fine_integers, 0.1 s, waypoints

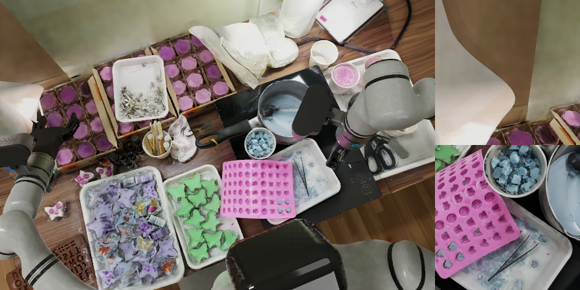R 203 -239 191, -8 -4 -100, 66 -75 -3, 24. L 523 309 136, 78 -24 -58, -28 -96 3, 66. Camera 133 59 1008, 22 -9 -97, -37 -93 0
20331,-23876,19057,29319,11025,-1382,2439,52263,30942,13605,26350,-3607,13604,6558

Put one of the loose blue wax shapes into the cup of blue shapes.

18909,-24536,17294,26426,16879,-765,2388,52263,30942,13605,26350,-3607,13604,6560
